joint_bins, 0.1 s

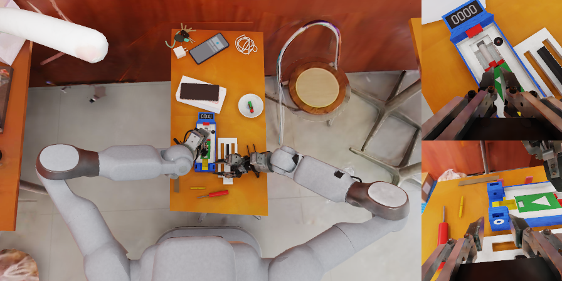R joints 24 27 -92 108 53 4 -29, 359 -48 42, 2 80 -59, 100 -3 0, 39. L joints -34 -60 88 -113 -122 18 -46, 467 -7 54, 44 -27 -85, -56 -83 -3, 10. Camera 118 -30 1391, 25 0 -97, -1 -100 0

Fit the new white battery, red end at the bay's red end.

128 128 128 128 128 128 128 115 125 132 130 128 139 137 143 20
